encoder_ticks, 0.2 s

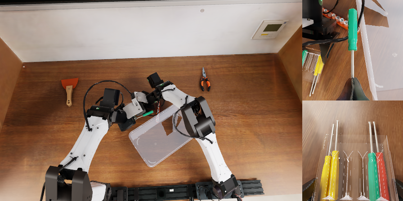R joints 27 146 111 -37 -48 -66, 418 103 15, -16 75 -64, 98 19 -2, 75. L joints -13 83 61 -45 26 48, 304 106 150, 22 -51 -83, -91 -41 2, 1. Camera -1 55 940, 45 -3 -89, -5 -100 1
2361,3713,3314,1622,1505,1294,75,1905,2994,2747,1536,2347,2599,1

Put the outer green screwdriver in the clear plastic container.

2361,3713,3314,1622,1505,1294,60,1710,2899,2668,1641,2198,2288,0
